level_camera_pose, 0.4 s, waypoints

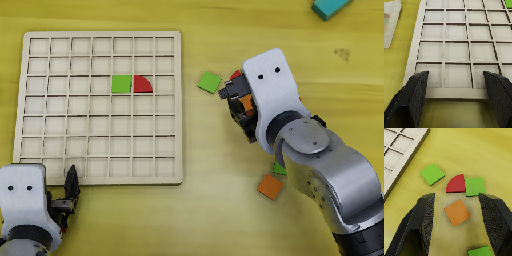R 71 660 259, -31 66 69, 91 -1 41, 41. L -181 689 165, 0 55 84, 100 -1 0, 53. Camera 705, 0 95 31, 100 0 0
R518665315469566569591499541041 L455672291500555584600499500053

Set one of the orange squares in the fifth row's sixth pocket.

R528665314469561573592501539041 L455676288501561579600501498053
